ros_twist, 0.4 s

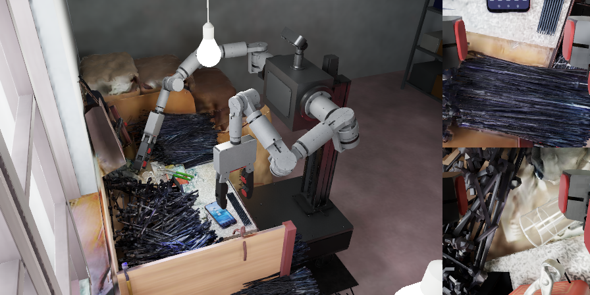R 758 -160 88, 48 37 -80, -31 -78 -55, 106. L 435 318 167, 0 3 -100, -99 -14 0, 106. Camera 922 1469 1288, -29 -77 -56, -94 35 0

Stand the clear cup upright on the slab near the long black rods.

right_twist: {linear: {x: -0.056, y: -0.008, z: -0.046}, angular: {x: -0.82, y: -0.11, z: 0.82}}
right_gripper: {position: 0.106}
left_twist: {linear: {x: 0.000, y: 0.000, z: 0.000}, angular: {x: 0.00, y: 0.00, z: 0.00}}
left_gripper: {position: 0.106}
